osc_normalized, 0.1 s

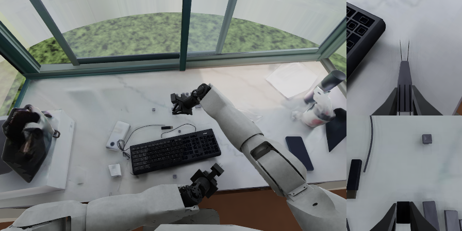R 632 51 36, -6 68 -73, 100 9 -1, 16. L 307 -112 28, 49 -53 -69, -73 -68 0, 17. Base. Head 0 61. Camera 162 58 826, 49 0 -87, 1 -100 0

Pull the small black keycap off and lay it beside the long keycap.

[0.002, 0.004, -0.009, -0.004, 0.002, 0.004, 1.00, -0.010, 0.003, -0.015, 0.005, 0.004, -0.006, 1.00, 0.000, 0.000, 0.000, 0.000, 0.000]
